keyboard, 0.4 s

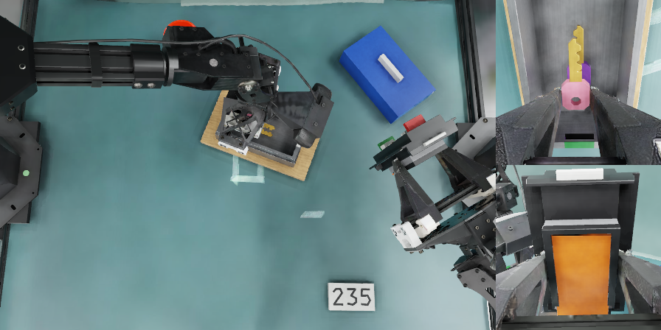R 215 548 129, -50 -1 87, 87 2 50, 48. L 1 710 234, 4 100 1, -38 2 -93, 19. Camera 769, -1 98 21, 100 1 0

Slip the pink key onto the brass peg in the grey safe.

R> x43 L> d1 f1 x19
